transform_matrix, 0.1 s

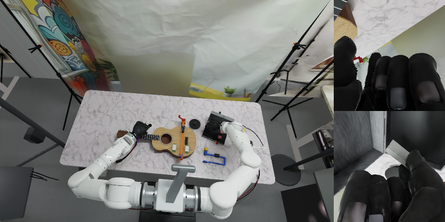R 554 -293 74, -18 20 -96, -74 -67 0, 4, tips 29 -147 201, 33 -142 181, 12 -122 113, 25 -126 115, 25 -115 98. L 472 198 162, 21 -42 -88, 91 -25 34, 34, tips -19 146 192, -7 180 196, -9 130 109, -4 126 98, 9 126 85. Camera -80 13 1416, 50 3 -87, 7 -100 0
right matrix: 0.647 -0.742 -0.176 0.554 -0.716 -0.670 0.196 -0.293 -0.264 -0.001 -0.965 0.074; gripper: 0.004; thumb: 0.029 -0.147 0.201; index: 0.033 -0.142 0.181; middle: 0.012 -0.122 0.113; ring: 0.025 -0.126 0.115; little: 0.025 -0.115 0.098
left matrix: 0.357 0.909 0.214 0.472 0.875 -0.246 -0.416 0.198 -0.326 0.336 -0.884 0.162; gripper: 0.034; thumb: -0.019 0.146 0.192; index: -0.007 0.180 0.196; middle: -0.009 0.130 0.109; ring: -0.004 0.126 0.098; little: 0.009 0.126 0.085

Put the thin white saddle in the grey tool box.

right matrix: 0.616 -0.770 -0.166 0.563 -0.742 -0.638 0.204 -0.304 -0.263 -0.002 -0.965 0.057; gripper: 0.000
left matrix: 0.358 0.909 0.214 0.472 0.875 -0.247 -0.416 0.198 -0.326 0.336 -0.884 0.162; gripper: 0.036; thumb: -0.018 0.146 0.191; index: -0.006 0.180 0.196
